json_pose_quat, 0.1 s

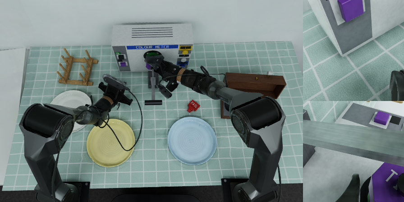R 456 6 122, 55 76 -34, -1 41 91, 71. L 417 126 32, 78 -34 -52, -49 -86 -16, 0. Camera 3 -5 858, 38 2 -92, 0 -100 -2
{"right": {"position": [0.456, 0.006, 0.122], "rotation": [0.244, 0.152, 0.803, 0.522], "gripper": 0.071}, "left": {"position": [0.417, 0.126, 0.032], "rotation": [0.055, 0.832, -0.259, 0.488], "gripper": 0.000}}

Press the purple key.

{"right": {"gripper": 0.072}, "left": {"position": [0.436, 0.130, 0.056], "rotation": [0.077, 0.813, -0.168, 0.552]}}
